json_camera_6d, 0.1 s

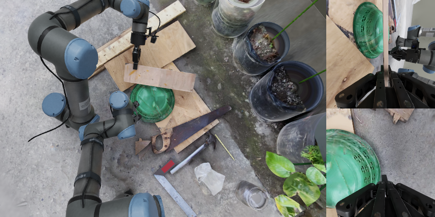R -180 15 1159, 0 17 99, -85 51 -9, 0. L -144 -217 1113, -14 93 33, -3 33 -94, 11. Camera 1202, 0 -17 -99
{"right": {"position": [-0.180, 0.015, 1.159], "rotation": [0.521, 0.842, -0.143, -0.854, 0.514, -0.086], "gripper": 0.000}, "left": {"position": [-0.144, -0.217, 1.113], "rotation": [0.990, 0.138, 0.018, -0.028, 0.329, -0.944], "gripper": 0.011}}

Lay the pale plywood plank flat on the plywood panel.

{"right": {"position": [-0.171, 0.013, 1.178], "rotation": [0.520, 0.842, -0.144, -0.854, 0.513, -0.086], "gripper": 0.000}, "left": {"position": [-0.149, -0.241, 1.118], "rotation": [0.979, -0.194, 0.065, 0.135, 0.375, -0.917], "gripper": 0.000}}
